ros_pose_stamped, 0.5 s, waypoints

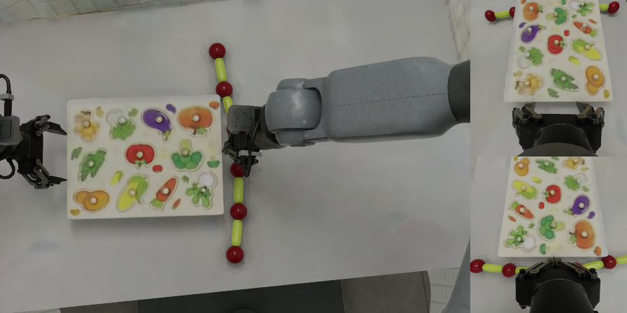R 383 5 74, 1 37 -93, 100 -5 -1, 0. L 403 313 72, -1 -36 -93, -100 5 -1, 89. Camera 155 8 1217, 19 -2 -98, -10 -100 0
right_pose: {position: {x: 0.3829, y: 0.0054, z: 0.0739}, orientation: {x: -0.713, y: -0.675, z: -0.134, w: 0.132}}
right_gripper: {position: 0.0000}
left_pose: {position: {x: 0.4030, y: 0.3126, z: 0.0723}, orientation: {x: 0.677, y: -0.713, z: 0.129, w: 0.129}}
left_gripper: {position: 0.0894}

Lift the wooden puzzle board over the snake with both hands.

right_pose: {position: {x: 0.3875, y: -0.0498, z: 0.0880}, orientation: {x: -0.702, y: -0.678, z: -0.155, w: 0.149}}
left_pose: {position: {x: 0.4004, y: 0.2076, z: 0.0820}, orientation: {x: 0.664, y: -0.717, z: 0.145, w: 0.155}}
